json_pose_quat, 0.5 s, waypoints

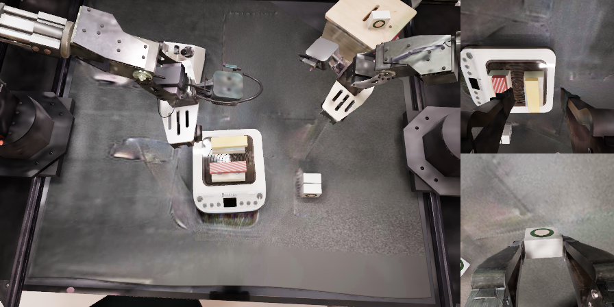R 73 -207 70, 12 15 -98, 79 -61 0, 36. L -11 79 141, 1 -20 -98, 100 8 -1, 48. Camera -300 -4 800, 33 2 -94, 5 -100 0
{"right": {"position": [0.073, -0.207, 0.070], "rotation": [0.041, -0.894, -0.437, -0.089], "gripper": 0.036}, "left": {"position": [-0.011, 0.079, 0.141], "rotation": [0.070, 0.673, 0.733, -0.071], "gripper": 0.048}}

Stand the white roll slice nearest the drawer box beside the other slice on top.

{"right": {"position": [0.137, -0.212, 0.142], "rotation": [0.040, -0.924, -0.366, -0.102], "gripper": 0.023}, "left": {"position": [-0.011, 0.078, 0.141], "rotation": [0.071, 0.673, 0.733, -0.072]}}
